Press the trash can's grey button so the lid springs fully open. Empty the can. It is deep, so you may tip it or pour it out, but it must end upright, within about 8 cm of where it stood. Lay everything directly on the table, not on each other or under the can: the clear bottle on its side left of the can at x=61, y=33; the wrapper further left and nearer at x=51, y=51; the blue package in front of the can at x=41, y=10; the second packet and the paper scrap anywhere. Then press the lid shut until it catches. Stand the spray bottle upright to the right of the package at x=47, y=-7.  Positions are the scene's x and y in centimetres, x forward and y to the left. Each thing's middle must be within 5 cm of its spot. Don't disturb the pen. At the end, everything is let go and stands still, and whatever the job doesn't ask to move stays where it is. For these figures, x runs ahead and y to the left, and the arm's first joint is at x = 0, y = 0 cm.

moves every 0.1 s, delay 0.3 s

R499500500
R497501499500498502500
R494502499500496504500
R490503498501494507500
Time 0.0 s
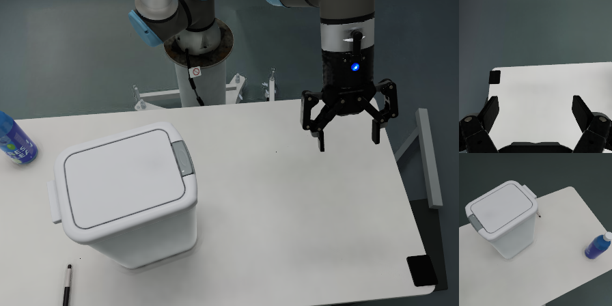C563 R555647324516581444599488509088

R486503497501493509500
R483504496501491511500
R479505496501489513500
R477505496502487514500
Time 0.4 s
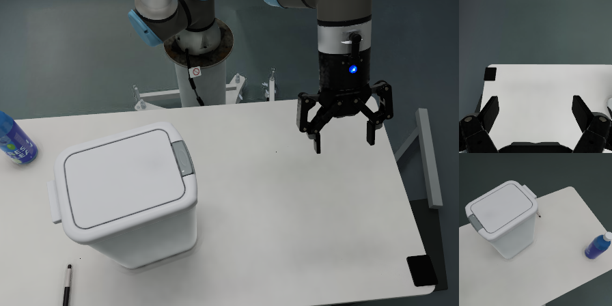C563 R552647324514582445599493514088

R474505496503486516500
R472506497504484517500
R470506497504483518500
R468506498505481518500
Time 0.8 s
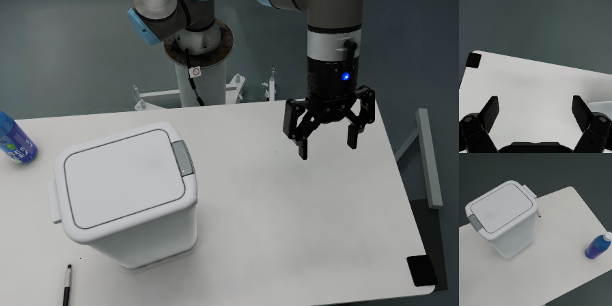C563 R545649322508585448595509528088

R467506498506481518500
R465506499507480518500
R464506500508479518500
R463506501509478518500
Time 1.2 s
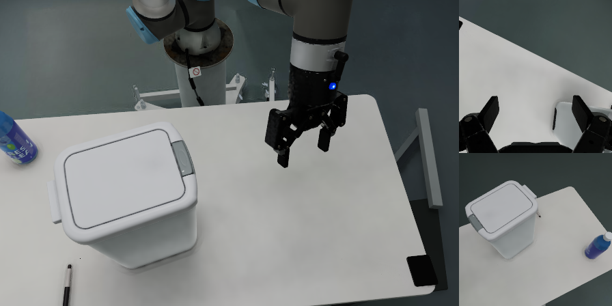C563 R534652321499588453583527549088

R463505502510477518500
R463505503510477517500
R463504504511477516500
R463504505511477515500
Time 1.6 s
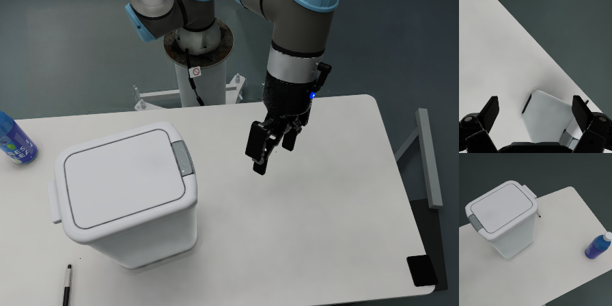C563 R522654321490591461559537572088

R464503505512478514500
R466503506512478513500
R467502506512479512500
R469502507512479510500
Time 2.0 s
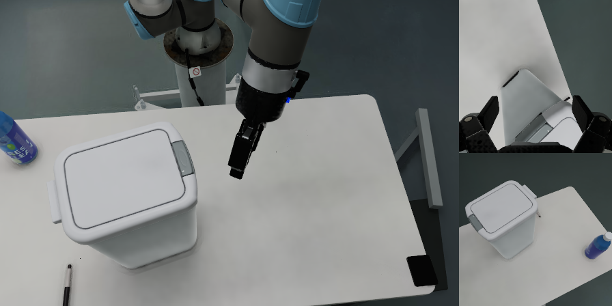C563 R510656322483593468532536588088

R470501507512481509500
R473501508512482508500
R475501508511484507500
R478500507510485506500
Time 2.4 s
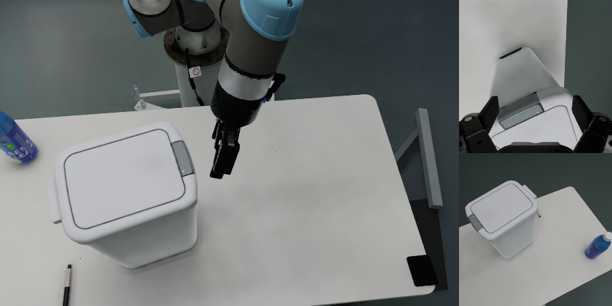C563 R497657325475594477498523597088

R480500506509487505500
R484500505507489504500
R486500504506491503500
R490499503504494502500
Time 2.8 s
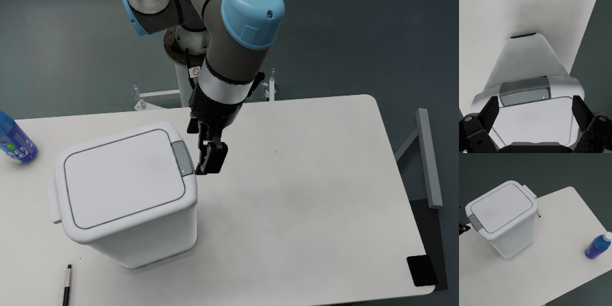C563 R488657328470594485477508597088

R493499502503496502500
R497499501
hold
hold
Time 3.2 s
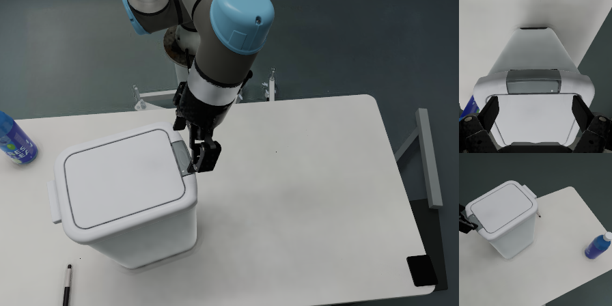C563 R483657329468594488467501594088

hold
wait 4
R500501500500500500460
R500502500500500500460
R500503500500500500460
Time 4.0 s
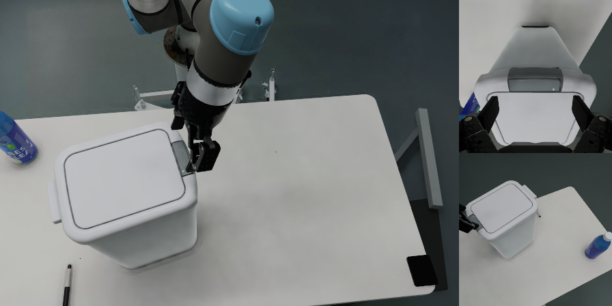C563 R483657329468594489466500594088

R500504500500500500460
R500504500500500500460
R500503500500500500460
R500503500500500500465
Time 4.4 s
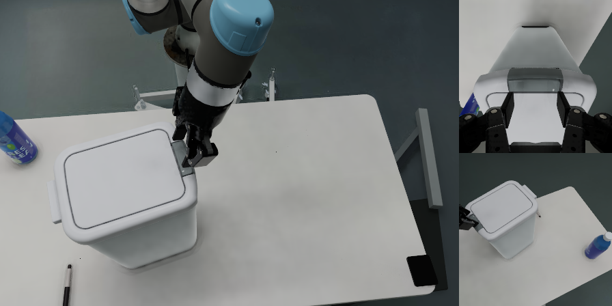C563 R483658329468594489466500594051

R500503500500500500480
R500504500500500500493
R500504500
R500504500
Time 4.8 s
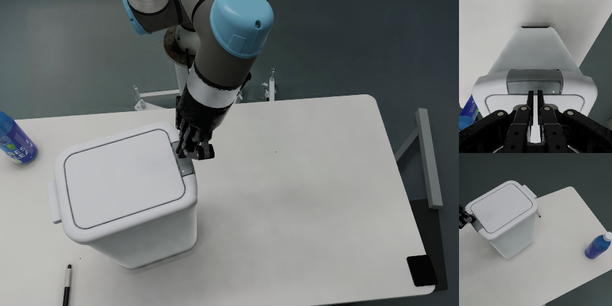C563 R483658329468594489466500594007

R500503500
R500503500
R500503500
R500504500
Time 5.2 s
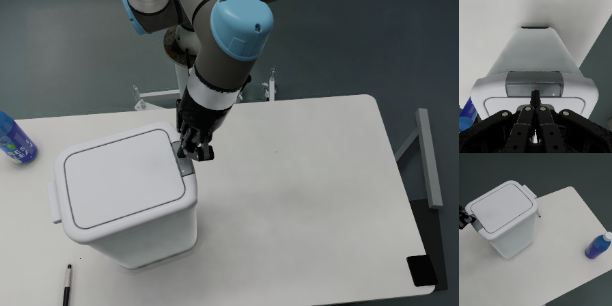C563 R483660329468594489466500594000

R500504500
R500504501
R500503501
R500503501
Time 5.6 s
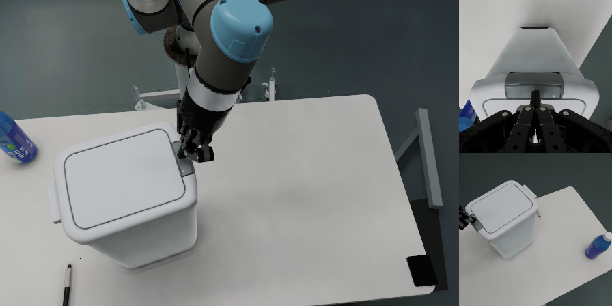C563 R483661329468594489466500594000

R500502500
R500503500
R500503500
R500503500
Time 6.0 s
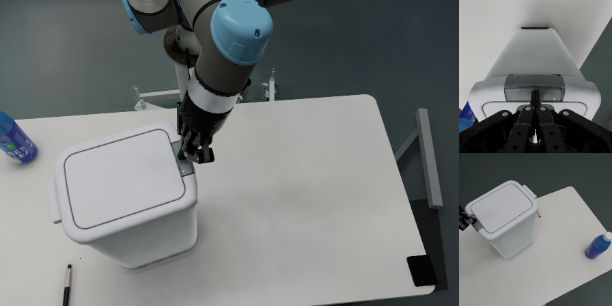C563 R483662329468594489466499594000

R500503500
R500503500
R500504501
R500504501
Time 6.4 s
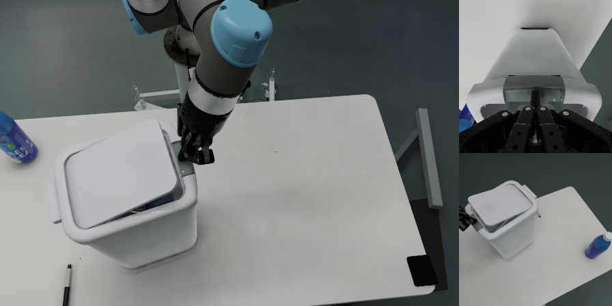C563 R483663329468594489466500594000

R500500500
hold
R500499500
hold
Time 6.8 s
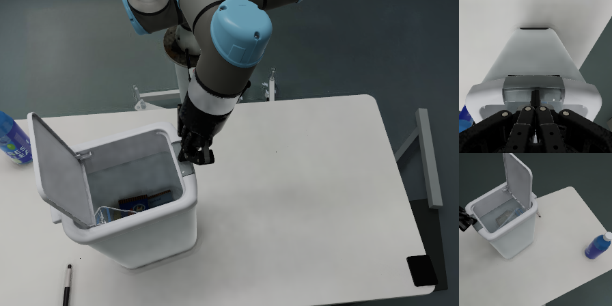C563 R483663329468594488466500594000

hold
hold
hold
R486489495500500497524
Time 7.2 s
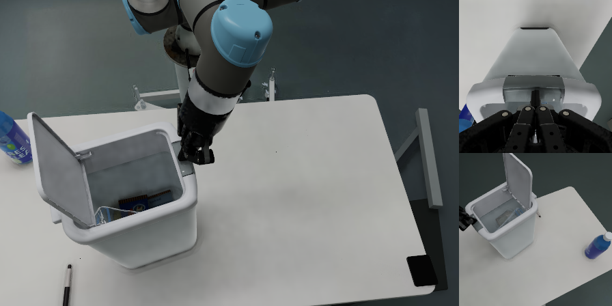C563 R483662329468594488466500594000

R472477490501500494524
R459468485502500489540
R457469484503500487534
R455470484503500486540
R455471484503500487535
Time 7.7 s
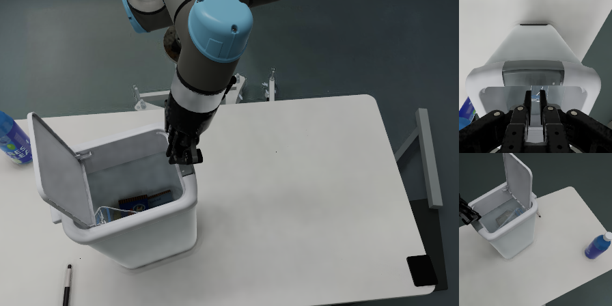C563 R477658326472595489466501594019

R471482490502500492524
R487492495501500496512
hold
hold
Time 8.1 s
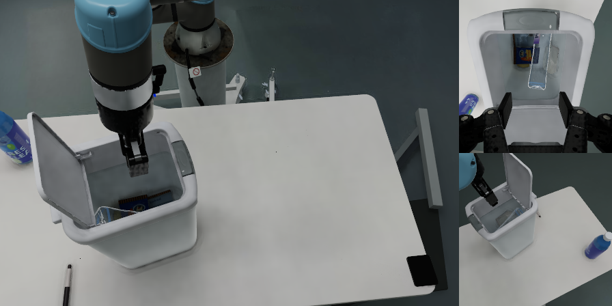C563 R463648321486599493466502594060

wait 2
R498506499
R496512499
R495517498499500501500
R495515499
R495514499
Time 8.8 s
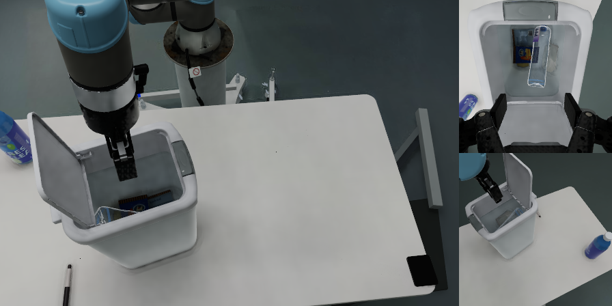C563 R460647319490599494466502594072

R496514499
R496514499500500501500
R495514499
R495514499
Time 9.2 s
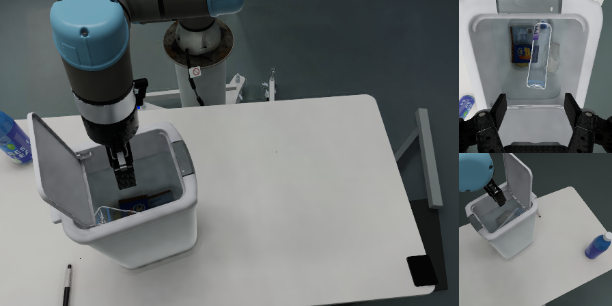C563 R458653319489599493466503594072

R495515499
R495515499500500501500
R495515499
R495515499
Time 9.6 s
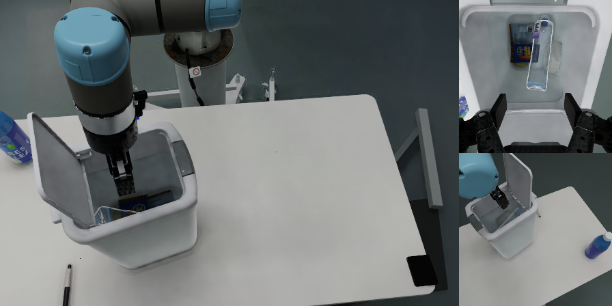C563 R457659318488599493466502594072

R495515499499500501500
R495516499
R495515499
R495515499500500501500
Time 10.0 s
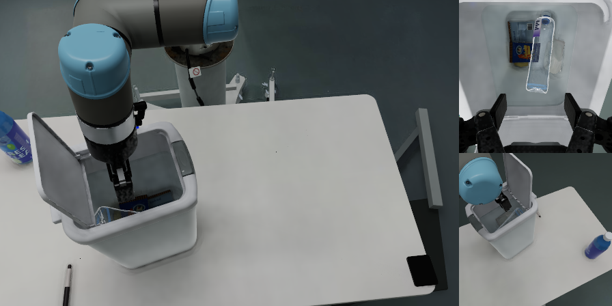C563 R455663318488599493466502594072

R495515499
R495517499
R495517499
R495516499500500501500
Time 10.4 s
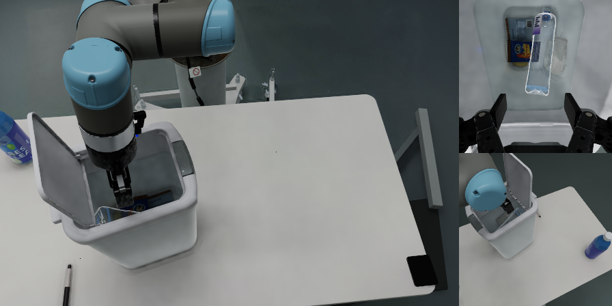C563 R454669317487599492466503594072

R495516498
R495516498
R495517498500500501500
R495517499
